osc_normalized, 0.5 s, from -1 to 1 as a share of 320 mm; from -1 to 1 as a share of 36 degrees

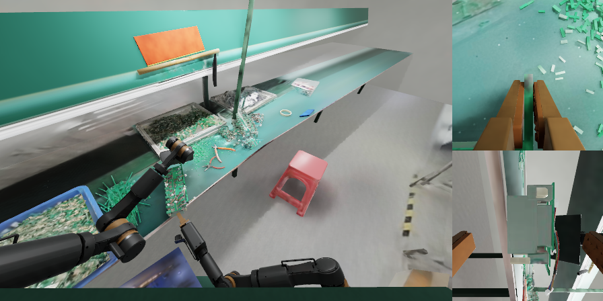R 368 179 19, 77 64 0, 0 -1 100, 72. L 668 242 43, 45 16 -88, 33 -94 0, 5. Base. Camera 103 -1 661, 73 0 -69, 0 -100 0

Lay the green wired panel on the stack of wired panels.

[0.006, 0.010, 0.001, 0.000, 0.000, 0.000, -1.00, -0.030, -0.005, 0.000, 0.002, -0.002, -0.003, 1.00, 0.000, 0.000, 0.000]
